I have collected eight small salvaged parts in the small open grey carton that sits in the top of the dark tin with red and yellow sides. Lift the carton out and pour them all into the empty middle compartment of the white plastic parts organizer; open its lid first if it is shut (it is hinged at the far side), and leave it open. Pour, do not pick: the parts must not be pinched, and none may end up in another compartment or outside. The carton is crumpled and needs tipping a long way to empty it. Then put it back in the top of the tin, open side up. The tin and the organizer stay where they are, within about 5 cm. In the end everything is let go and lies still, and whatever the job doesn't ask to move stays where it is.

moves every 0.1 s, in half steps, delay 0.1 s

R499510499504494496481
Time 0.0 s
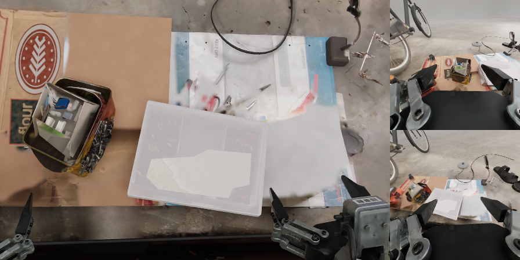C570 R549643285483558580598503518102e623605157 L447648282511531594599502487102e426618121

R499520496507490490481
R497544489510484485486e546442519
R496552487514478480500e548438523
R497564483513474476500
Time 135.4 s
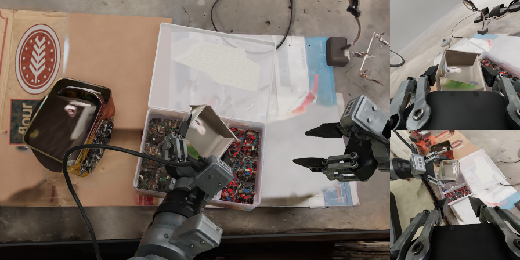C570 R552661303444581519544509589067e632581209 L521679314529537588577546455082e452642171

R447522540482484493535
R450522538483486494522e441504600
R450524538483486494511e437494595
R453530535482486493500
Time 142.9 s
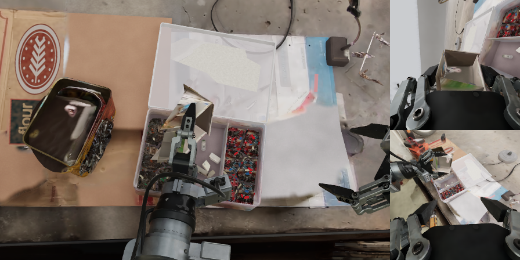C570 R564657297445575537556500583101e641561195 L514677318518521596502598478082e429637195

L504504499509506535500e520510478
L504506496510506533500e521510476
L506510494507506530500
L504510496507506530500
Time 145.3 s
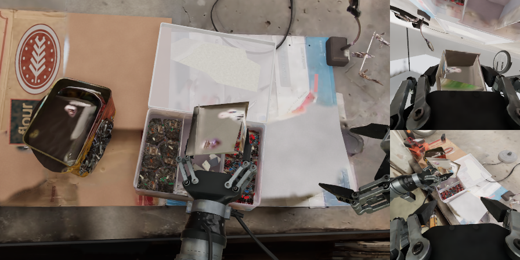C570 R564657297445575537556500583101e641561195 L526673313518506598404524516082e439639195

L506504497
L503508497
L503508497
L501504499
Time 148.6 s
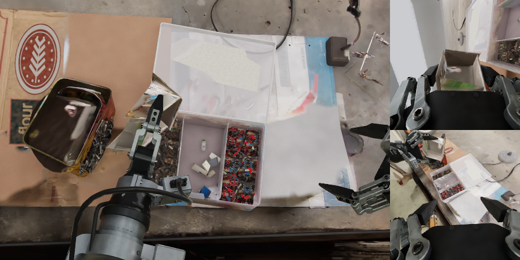C570 R564657297445575537556500583101e641561195 L498666318522522595495598479082e429639172

L455498508486492466500
L456498507486492466500e477494494
L458496505485494464500e472492497
L457496508486494466500
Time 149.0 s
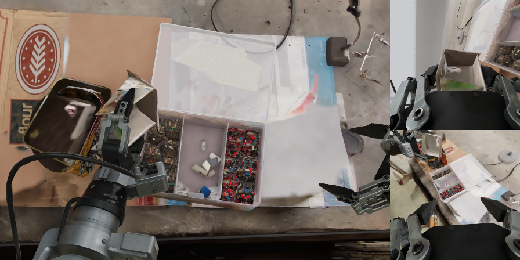C570 R564657297445575537556500583101e641561195 L489666319523527593521592468082e428639169

L459494509488494465500
L460502505488494465500
L459502507486492466500e489496494
L463504508486492466500e487496498
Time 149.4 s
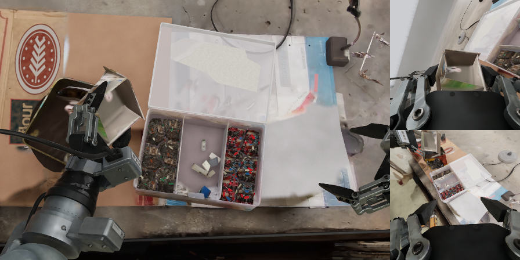C570 R564657297445575537556500583101e641561195 L482666320527529592546580461082e427638168

L465500509489492466500
L466502508489492463500
L466510505488492465500
L466514505488492465500e497498497
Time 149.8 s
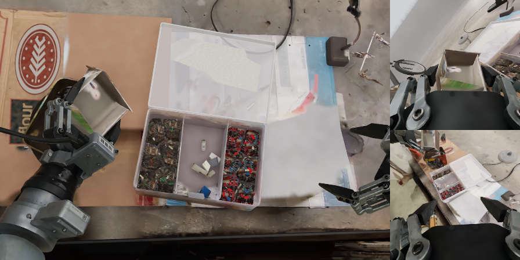C570 R564657297445575537556500583101e641561195 L476665322530529591567562459082e426638167

L470514507488490465500e494498500
L469514508489490466500
L472510508491490465500
L472512508491490465500
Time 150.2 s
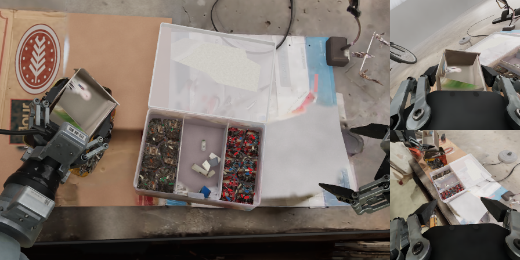C570 R564657297445575537556500583101e641561195 L471667324531528591583539460082e427638167

L472516505489490463500e497500503
L472516505489490463500e490498504
L473514507490492470500
L484508504495496480500
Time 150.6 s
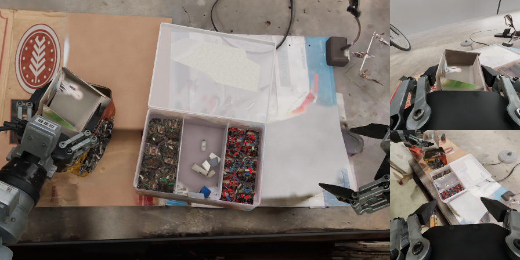C570 R564657297445575537556500583101e641561195 L466669325532526591592513463082e428638167

L484506504495496483500
L486508505495494480500e489498506
L483508505495494480500e484496504
L489510503495496486500
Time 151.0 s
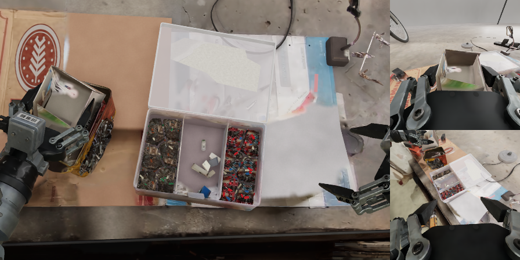C570 R564657297445575537556500583101e641561195 L463669326533525591594499467082e428639168

L490508501496496484500
L489506503496496482500
L490506501497496489500e489496503
L494504500e483496503
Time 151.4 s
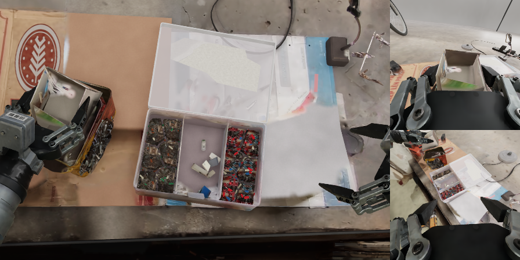C570 R564657297445575537556500583101e641561195 L461670326532524591595488470082e428639168

hold
hold
hold
hold
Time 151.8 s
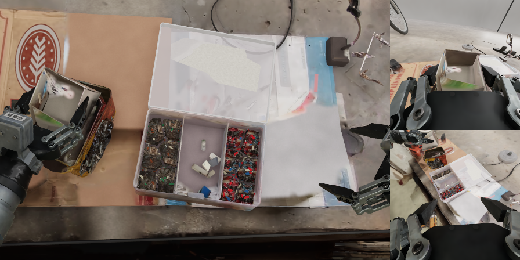C570 R564657297445575537556500583101e641561195 L461670326533524591595488469082e426638168

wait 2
L500512500
L497522500499500501500
L499540499
L500542497497500503500
L500540497e486496508
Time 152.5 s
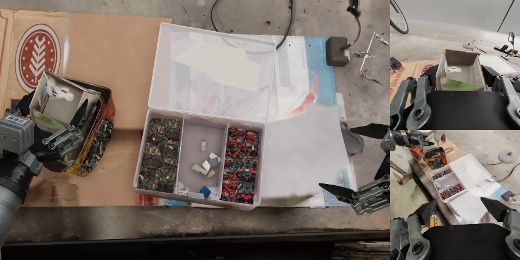C570 R564657297445575537556500583101e641561195 L460676326532526591595489470082e426638169

L500528500e482496510
L499526501
L500524500499500501500
L497520500
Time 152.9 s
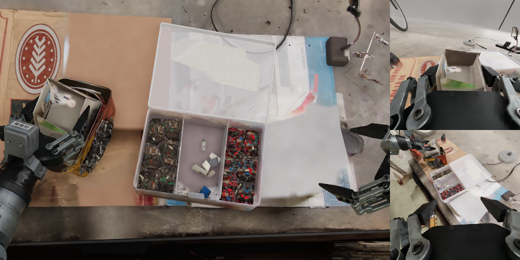C570 R564657297445575537556500583101e641561195 L460681326532526591595490470082e424638170

L500514500
L500516500
L501516501e489496508
L501516501e484496510
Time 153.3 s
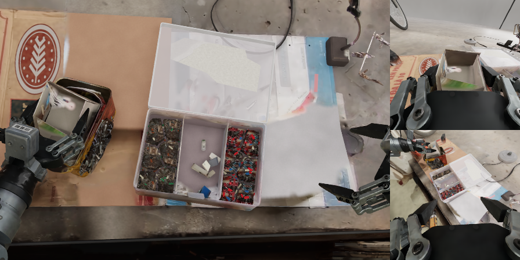C570 R564657297445575537556500583101e641561195 L460684326531526591595489470082e424638171

L499510501
L500506500
hold
hold
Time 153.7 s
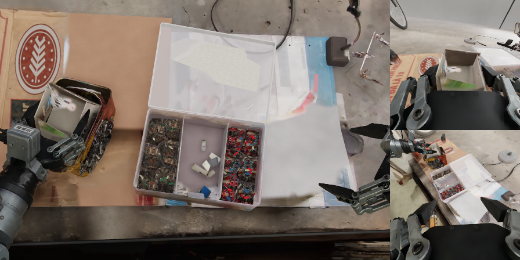C570 R564657297445575537556500583101e641561195 L459685326532526591595490470082e423637172

hold
L500500500500500500520
L500500500500500500520
L500500500500500500516
L500500500500500500505
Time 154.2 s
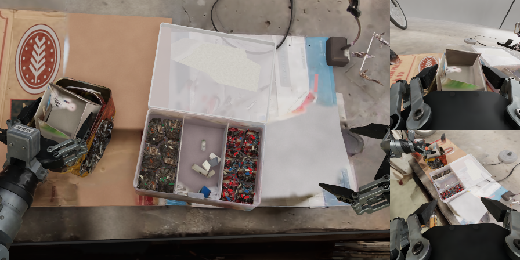C570 R564657297445575537556500583101e641561195 L459685326532526591595490470101e422637172

hold
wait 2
L499488493499498501500
L496478487499496501500
L495454474497492503500
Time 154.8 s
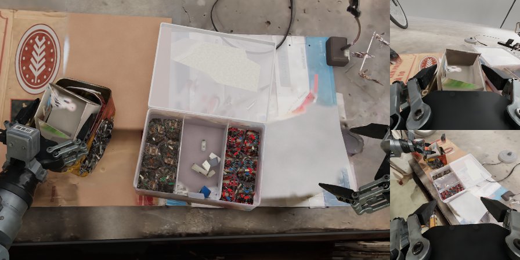C570 R564657297445575537556500583101e641561195 L459684325530527591595490472101e422637169

L493442465494490503500
L518428446490488504500
L533428431487486507500
L547434434489490506500
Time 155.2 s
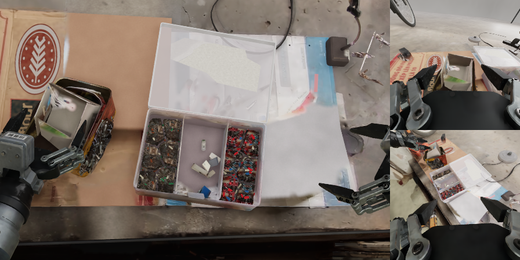C570 R564657297445575537556500583101e641561195 L460674315520537591598492482101e423636160

L542448448490494504500e506494466
L530462459491494503500e497494480
L526470466494496503500
L522478473494498503500
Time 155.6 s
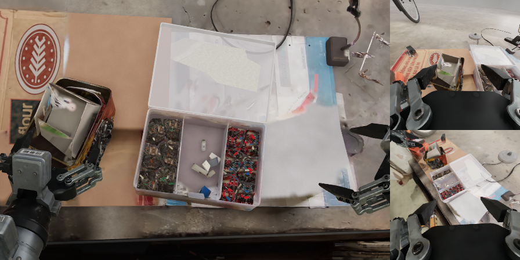C570 R564657297445575537556500583101e641561195 L466667306514544589599494487101e424635154

L517482480496498501500
L514484483496496501500e487496501
L512490483e479494504
L513488487
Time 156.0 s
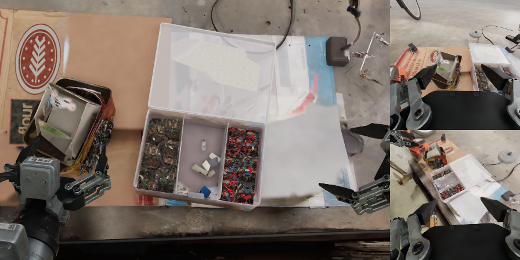C570 R564657297445575537556500583101e641561195 L468664303512547588599495489101e425635153

L509488489499500501500
L507492487496498501500
L509490489e487498507
L507494493e483496508
